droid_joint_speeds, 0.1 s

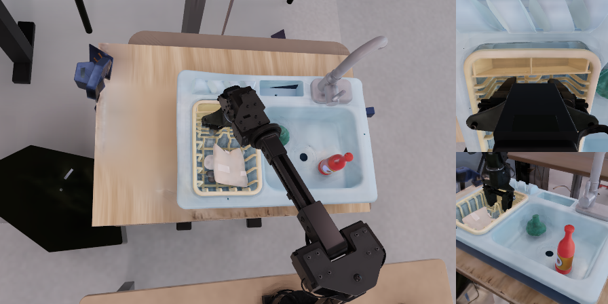R joints 18 21 -3 -2 70 20, 363 113 44, 1 -1 -100, -4 -100 1, 38. Camera 157 245 725, 22 -19 -96, -8 -98 18

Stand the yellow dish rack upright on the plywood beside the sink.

[0.01, -0.01, 0.04, 0.00, -0.02, 0.01, 0.27]
